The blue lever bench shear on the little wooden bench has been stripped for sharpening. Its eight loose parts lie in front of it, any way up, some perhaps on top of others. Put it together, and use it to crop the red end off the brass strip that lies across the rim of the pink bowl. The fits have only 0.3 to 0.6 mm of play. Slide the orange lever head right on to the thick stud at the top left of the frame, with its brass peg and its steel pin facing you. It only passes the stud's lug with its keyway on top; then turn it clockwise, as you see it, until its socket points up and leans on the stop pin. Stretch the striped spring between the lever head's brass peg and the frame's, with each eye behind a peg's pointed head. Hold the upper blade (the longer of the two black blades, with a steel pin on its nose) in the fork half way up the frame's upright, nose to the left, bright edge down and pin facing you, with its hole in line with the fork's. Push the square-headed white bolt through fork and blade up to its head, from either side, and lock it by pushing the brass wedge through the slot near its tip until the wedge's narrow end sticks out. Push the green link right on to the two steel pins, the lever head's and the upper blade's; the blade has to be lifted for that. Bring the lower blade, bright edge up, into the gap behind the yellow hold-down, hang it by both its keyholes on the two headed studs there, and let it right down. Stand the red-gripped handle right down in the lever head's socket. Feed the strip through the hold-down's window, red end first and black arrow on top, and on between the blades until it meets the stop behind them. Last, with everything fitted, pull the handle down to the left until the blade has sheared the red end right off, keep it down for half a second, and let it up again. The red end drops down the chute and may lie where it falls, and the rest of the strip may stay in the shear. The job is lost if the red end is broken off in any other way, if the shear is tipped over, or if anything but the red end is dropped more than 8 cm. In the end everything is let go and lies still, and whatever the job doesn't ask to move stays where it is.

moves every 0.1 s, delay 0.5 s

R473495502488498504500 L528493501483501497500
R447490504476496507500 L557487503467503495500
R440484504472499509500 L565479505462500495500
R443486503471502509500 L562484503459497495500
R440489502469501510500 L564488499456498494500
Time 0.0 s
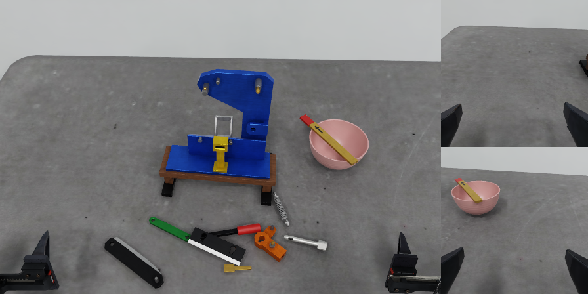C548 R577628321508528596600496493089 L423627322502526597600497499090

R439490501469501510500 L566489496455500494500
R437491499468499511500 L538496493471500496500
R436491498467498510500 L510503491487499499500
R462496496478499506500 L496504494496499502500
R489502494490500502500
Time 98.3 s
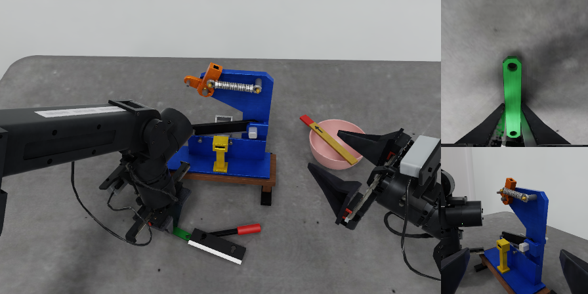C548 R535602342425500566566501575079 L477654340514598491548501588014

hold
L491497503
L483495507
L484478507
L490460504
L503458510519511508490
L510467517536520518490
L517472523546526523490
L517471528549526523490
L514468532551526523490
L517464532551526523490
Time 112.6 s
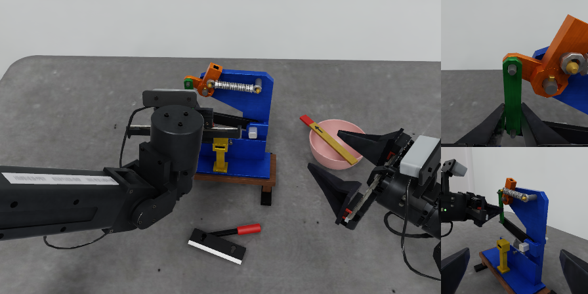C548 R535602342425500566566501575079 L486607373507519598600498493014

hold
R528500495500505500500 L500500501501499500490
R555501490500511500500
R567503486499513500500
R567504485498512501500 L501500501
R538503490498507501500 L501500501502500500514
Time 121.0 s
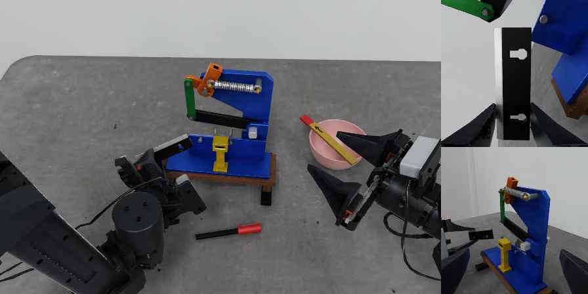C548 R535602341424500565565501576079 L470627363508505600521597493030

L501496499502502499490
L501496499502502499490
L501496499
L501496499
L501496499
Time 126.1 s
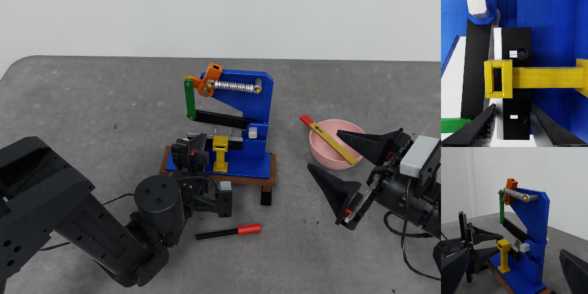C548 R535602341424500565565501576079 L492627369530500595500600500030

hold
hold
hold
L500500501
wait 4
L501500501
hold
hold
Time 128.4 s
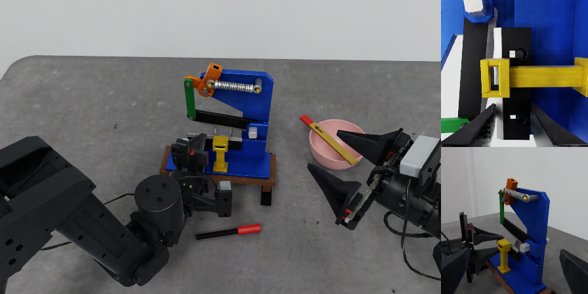C548 R535601341424500565565501576079 L492627369530500595499600500030

L500499500
L500498500501501499490
hold
hold
hold
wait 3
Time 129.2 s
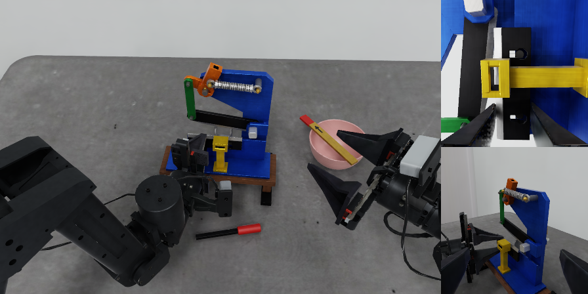C548 R535601341424500565565501576079 L492627369530500595500600500030

hold
hold
L499501501499499500490
hold
L499501502
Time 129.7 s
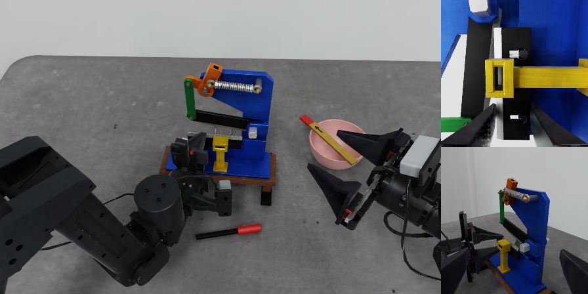C548 R535601341424500565565501576079 L492627369530499595501600501030

L500500504
L501499505
L501500505
L500500505
L500500504
L500499502
hold
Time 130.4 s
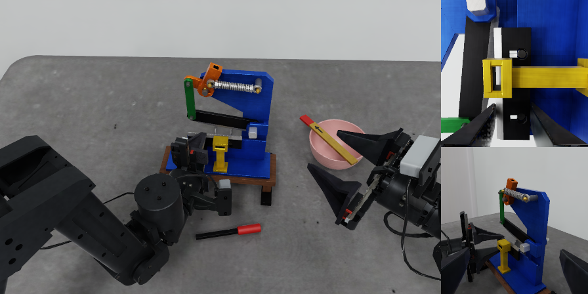C548 R535601341424500565565501576079 L492627370530500595500600500030

hold
hold
hold
L500500499
L500502499
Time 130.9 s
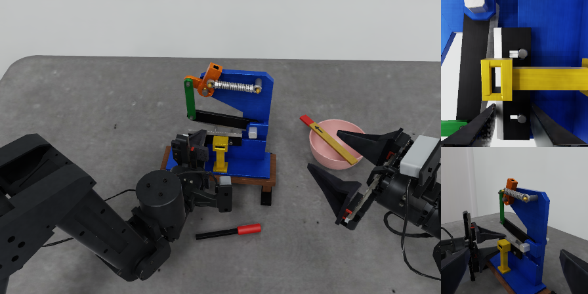C548 R535601341424500565565501576079 L492627371530500596501600500030

L500504499
L500505499
L500505499
L500506499
L500507499
L500506499
L500504499
L500502499
L500502499
L500502499
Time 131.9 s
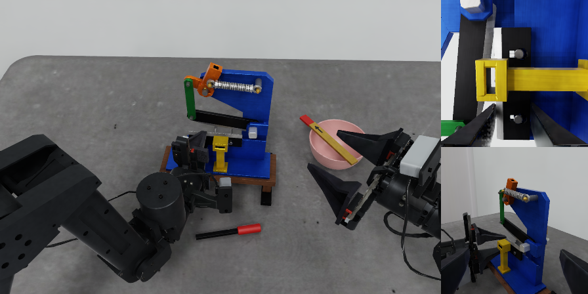C548 R535601341424500565565501576079 L492628371530499596501600501030

L500502499
L500502499
hold
L500502500500500501514
L500501500500500501509
L500501499500500501506
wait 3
R494512501483512506493 L497501490
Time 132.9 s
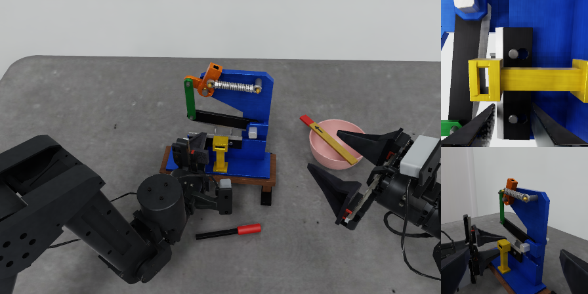C548 R535601341424500565565501576079 L492629371529499596501600500039

R488524501465524511493 L493501479
R488537502453531514489 L492498473
R492542504450534514492 L492493474
R492540502451535513489 L487484477491505483508
R492539500452535513492 L482474479481510468508
R491539498452535514489 L481470480475513459514
R491538497452535514492 L483478479472514459510
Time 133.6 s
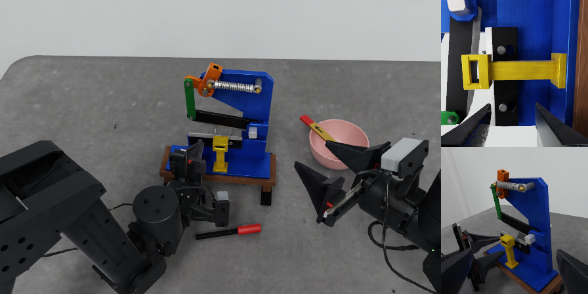C548 R529607341438517577577531555070 L490631364530501595499600499038

R490537495452535514489 L484481478471515459513
R489537493452534514492 L483480477471515459509
R487537490451533514489 L483478477471515459514
R486535490451534514492 L484477476471516458510
R486534489451534513489 L484476476471516458514
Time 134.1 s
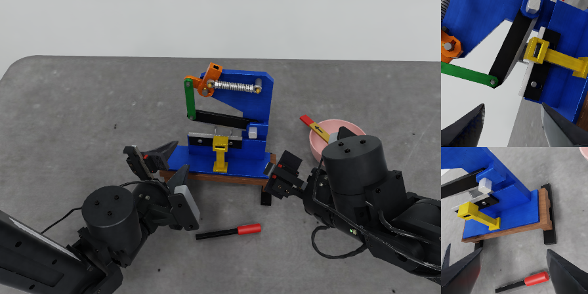C548 R522623342470567567576560475052 L481618354544507590540587473054

R485533488451533513493 L484475475471516458510
R493521490468521508500 L492484483481511474505
R499509491486510502500 L499493492492506489500
R501501495496503500500 L501498497498502497500
R501501497 L500497499
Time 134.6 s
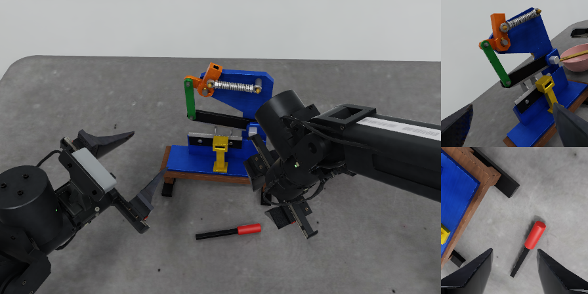C548 R514638342474595516533524409035 L470606344567504574571528435075

R502501498 L500498499
R502502498
R502501498
R501501499
hold
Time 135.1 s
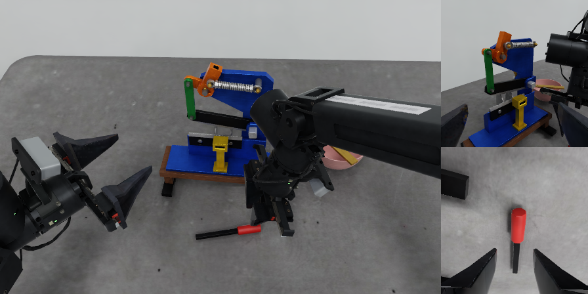C548 R512643340468595496515501401032 L468602341573500568568500427080

hold
hold
R496517499500501499500
R491533499500501498500
R490530499
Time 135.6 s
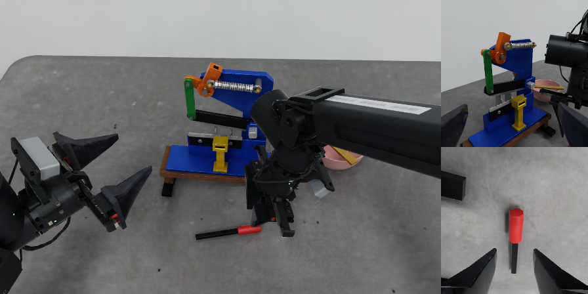C548 R512644339468595496514500401032 L468602340574499568568500426080

R493518501
R497508502
R498507501
R499505500
R500503500
R501503500
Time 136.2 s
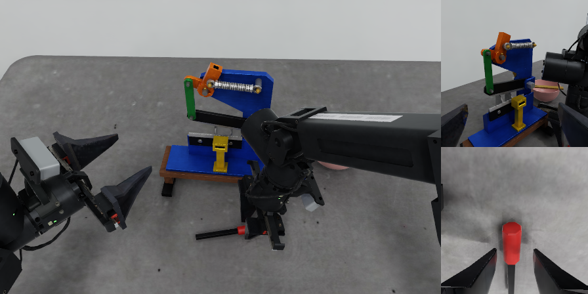C548 R509653338469595495513499401032 L468602340574500568568500426080

R501502500
R500502500
R500502500
hold
R500501500500500499468
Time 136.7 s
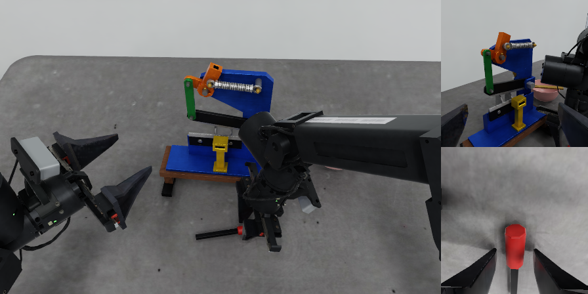C548 R509654339469595495513499401032 L468602340574500568568500426080

R500501500500500499468
R501501498500500499483
R501501498500500500486
R501501499500500500486
R500501499500500500486
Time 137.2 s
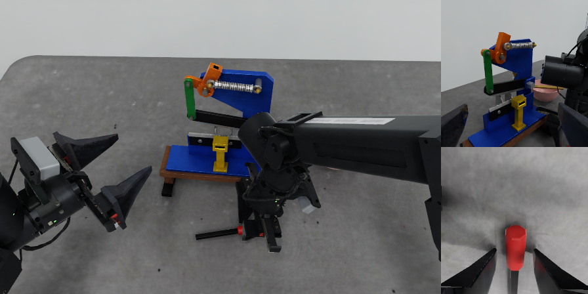C548 R509654339470595496513500401024 L468602340574499568568500426080

hold
hold
hold
hold
R501480499
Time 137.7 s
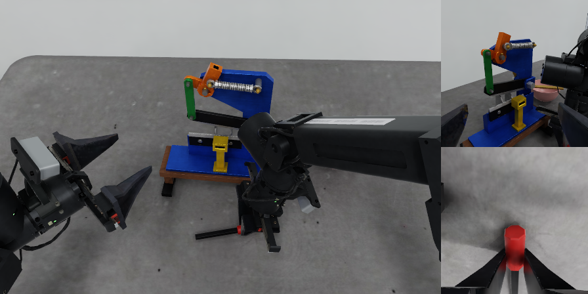C548 R509654339469595497513501401014 L468602340574499568568500426080

R501460499
R500436504514492492490
R499425509529485484490
R499422511535480478490
R502424515536480477490
R505425522536481476490
R504424525536480477490
R503424531536480478490
R503423534536481478490
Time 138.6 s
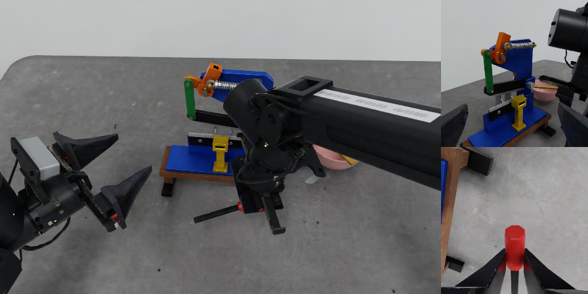C548 R508631340482597515527519406014 L468602340574499568568500426080

R501448525524488487490
R500473512511495495490
R499463519515492492490
R498439532526486485490
R498423542534483482490
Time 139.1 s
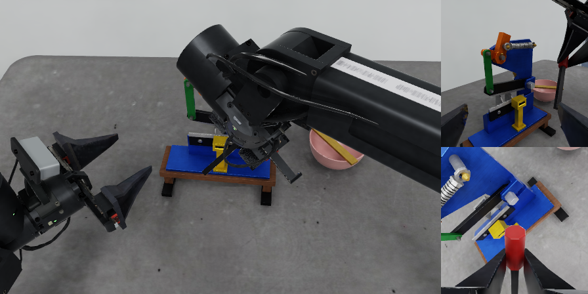C548 R508598349502578563566546440014 L468602340574499568568500426080

R499419544535482482490
R498453536523488488490
R495487527511494495490
R494500515504497499490
R496497507503498501490
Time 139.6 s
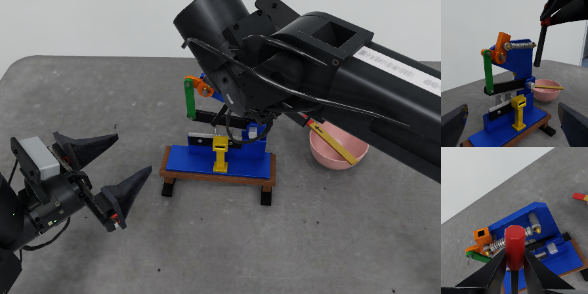C548 R507580360502554584584545469014 L468602340574499568568500426080

R498491502503498502490
R498491501502498502490
R499491501502499502490
R499491501502499502490
R499492501
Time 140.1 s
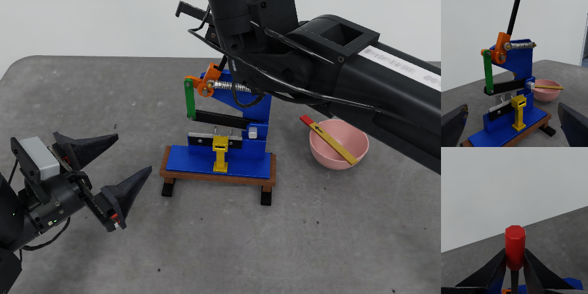C548 R506569372497534594592537490014 L468602340574499568568500426080

R500493501
R501495501
R501496501
R500497500
hold
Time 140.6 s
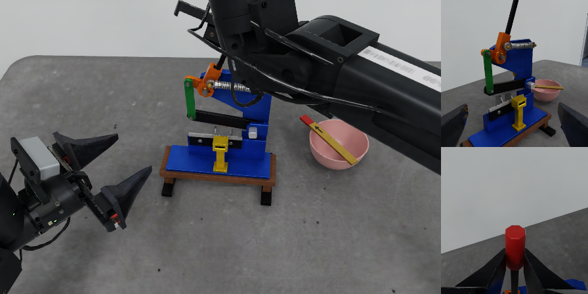C548 R505569373496533594592538491014 L468602340574499568568500426080

hold
hold
R499503500
R498506500500499500490
R498506500
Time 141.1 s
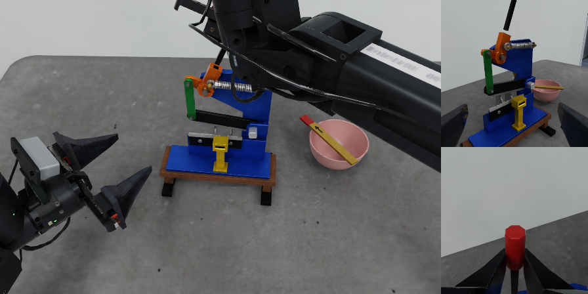C548 R505567373496532595592539491014 L468602340574499568568500426080

R498504500
R499502499
R499502499
R499502500
hold
hold
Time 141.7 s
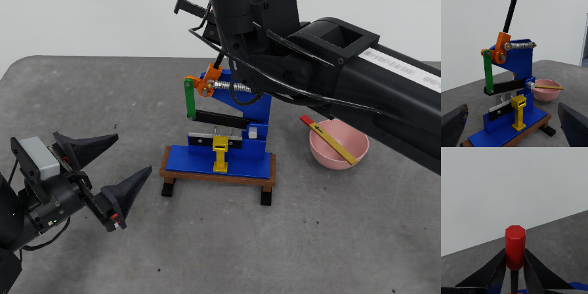C548 R505568373495531595592539492014 L468602340574499568568500426080

hold
R501500500
R502500500500501499490
R501500500
hold
hold
R502500500
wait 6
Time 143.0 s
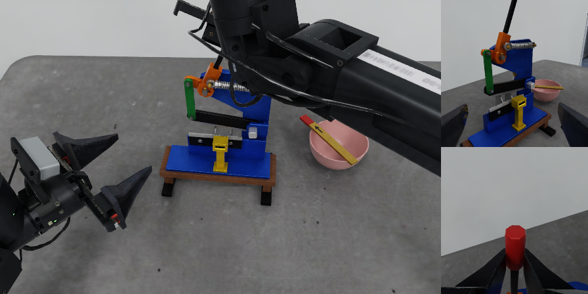C548 R505569373495531595592538492014 L468602340574499568568500426080

R500501500
R499501500
R498501500
R498502500
R498502500
R498504501
R497507501
R497508501
R496509500
R496509500
R496507501
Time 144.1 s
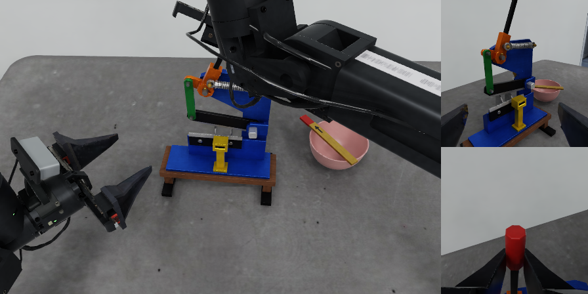C548 R505569373496532595592538491014 L468602340574499568568500426080

R496508501
R496509500
R496508500
R496508501
R496509501
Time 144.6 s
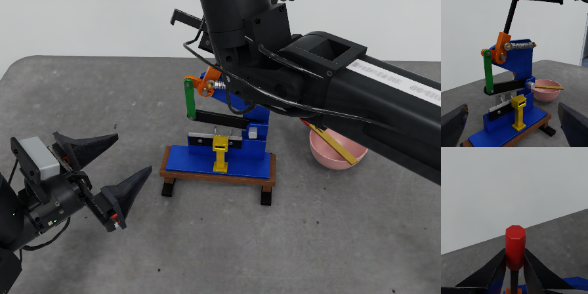C548 R504572373496531595592538491014 L468602340574499568568500426080

R496508500
R498505500
R498503500
R498502500
R498502500
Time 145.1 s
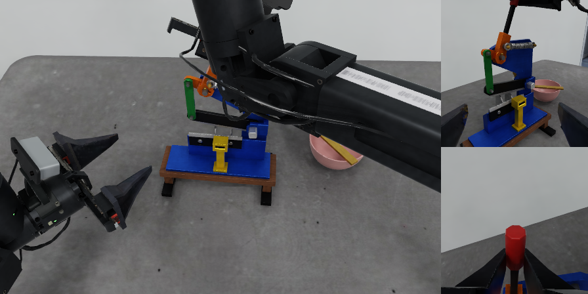C548 R503575373496531595592537491014 L468602340574499568568500426080

R499502500
R499502500
R498502500
R498502500
R499502500
hold
